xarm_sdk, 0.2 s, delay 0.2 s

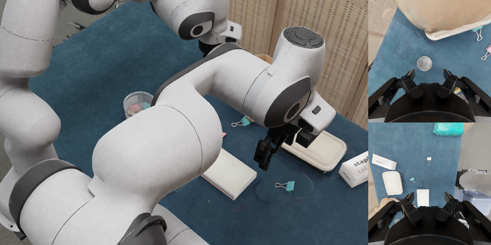R 330 -244 304, -2 -2 -100, -100 -3 2, 85. L 607 186 57, 1 1 -100, -82 -58 -1, 80. Camera -255 -526 1178, 45 43 -78, 69 -72 0
right.set_servo_cartesian([329.6, -243.5, 304.2, 179.1, -0.9, -88.1])
right.set_gripper_position(849)
left.set_servo_cartesian([606.7, 185.7, 57.3, -179.2, 0.2, -54.8])
left.set_gripper_position(800)

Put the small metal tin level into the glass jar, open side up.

left.set_servo_cartesian([626.6, 182.8, 38.9, -180.1, -0.2, -65.3])
